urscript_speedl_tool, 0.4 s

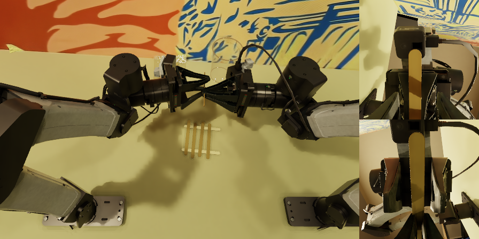R 71 406 264, -100 3 8, 1 98 -21, 8. L 59 409 288, 98 6 21, 1 -98 21, 34. Camera 587, 0 90 43, 100 -1 0

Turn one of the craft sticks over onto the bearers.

speedl(in_tool([0.000, 0.000, 0.000, 0.00, 0.00, 0.00]), a=5) # right
rq_move(245) # right
speedl(in_tool([-0.002, -0.001, 0.001, 0.01, -0.02, -0.01]), a=5) # left
rq_move(243) # left
